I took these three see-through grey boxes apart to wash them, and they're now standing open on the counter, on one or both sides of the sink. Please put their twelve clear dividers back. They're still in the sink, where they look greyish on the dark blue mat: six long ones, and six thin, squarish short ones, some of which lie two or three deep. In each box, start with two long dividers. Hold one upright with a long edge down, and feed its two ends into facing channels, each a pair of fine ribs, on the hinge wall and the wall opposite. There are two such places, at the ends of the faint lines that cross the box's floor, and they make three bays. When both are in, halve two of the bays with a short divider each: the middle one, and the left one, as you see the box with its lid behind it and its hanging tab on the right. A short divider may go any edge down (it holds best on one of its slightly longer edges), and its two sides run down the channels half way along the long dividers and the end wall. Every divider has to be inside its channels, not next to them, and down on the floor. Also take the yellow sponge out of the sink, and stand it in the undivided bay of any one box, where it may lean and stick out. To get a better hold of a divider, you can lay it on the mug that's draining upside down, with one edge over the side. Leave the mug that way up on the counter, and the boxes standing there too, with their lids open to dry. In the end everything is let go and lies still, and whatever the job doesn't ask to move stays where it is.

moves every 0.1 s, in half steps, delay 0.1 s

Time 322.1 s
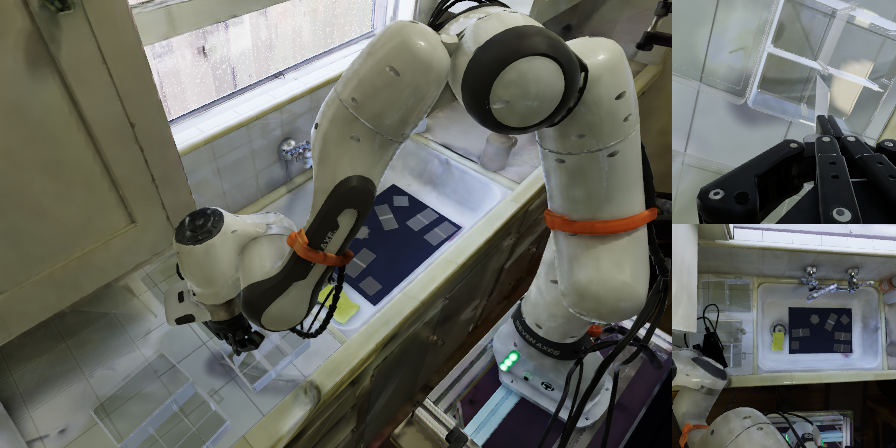C546 R453693349500600499585500448001e545555366

R504488502502548496499
R504490500502536496499
R506494500502524496499
R506496500502516496499
R506496498502510496499
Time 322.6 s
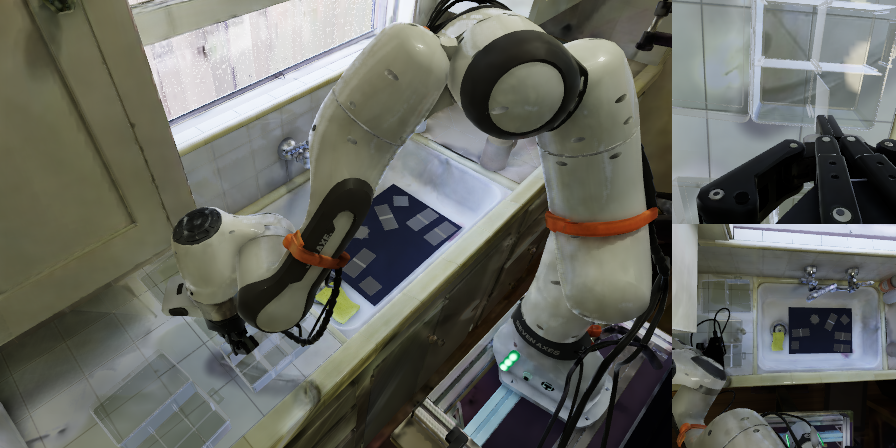C546 R452693350500600500574500432001e545556365

R506496498502508498499
R506494498502506498499
R506494498502506498499
R506494498
R506494498
